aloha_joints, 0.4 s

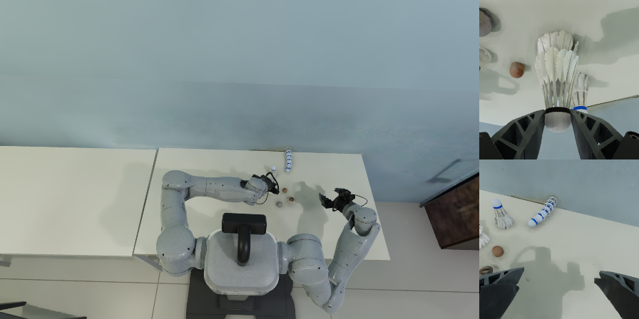R joints -110 -67 138 -114 -3 38 70, 362 -415 133, 76 28 -58, 36 -93 2, 79. L joints 18 -72 8 -105 74 -20 -58, 428 -144 104, 57 -41 -71, 58 82 0, 23. Camera -156 17 1245, 52 1 -85, 5 -100 2
[0.310, -1.254, 0.136, -1.825, 1.290, -0.341, -1.009, 0.29, -1.914, -1.169, 2.416, -1.990, -0.053, 0.665, 1.223, 1.00]

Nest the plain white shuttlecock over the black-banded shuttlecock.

[0.330, -1.260, 0.156, -1.801, 1.317, -0.325, -0.985, 0.15, -1.914, -1.169, 2.416, -1.990, -0.053, 0.665, 1.223, 1.00]
